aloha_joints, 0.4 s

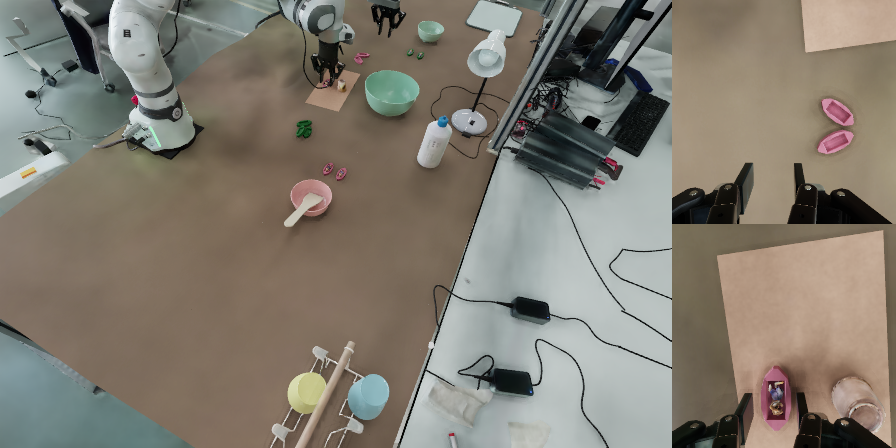R joints 45 36 17 -111 -16 144 -20, 297 13 19, -1 0 -100, 100 4 -1, 40. L joints -23 4 -8 -140 2 144 57, 418 279 132, 0 0 -100, -100 -2 0, 37. Camera 861 -1142 883, -21 53 -82, 89 45 6
[-0.406, 0.068, -0.141, -2.450, 0.031, 2.517, 0.993, 0.42, 0.780, 0.632, 0.290, -1.935, -0.288, 2.521, -0.342, 0.45]

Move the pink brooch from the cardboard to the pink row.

[-0.406, 0.068, -0.141, -2.450, 0.031, 2.517, 0.993, 0.41, 0.792, 0.628, 0.278, -1.939, -0.287, 2.532, -0.314, 0.46]
